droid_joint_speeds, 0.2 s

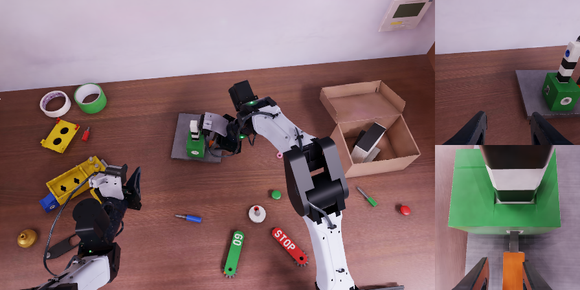R joints 16 133 103 -43 -33 -56, 462 -17 50, 8 59 -80, 98 -20 -4, 26. L joints 0 79 13 55 19 0, 355 201 151, 93 -31 -18, -30 -95 8, 33. Camera -1 1 919, 47 -3 -88, -9 -100 -2

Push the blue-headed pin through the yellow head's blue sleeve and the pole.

[-0.07, -0.15, -0.07, -0.13, -0.01, -0.06, 0.73, 0.74, -0.19, 0.22, -0.39, 1.01, 0.10, 0.64]
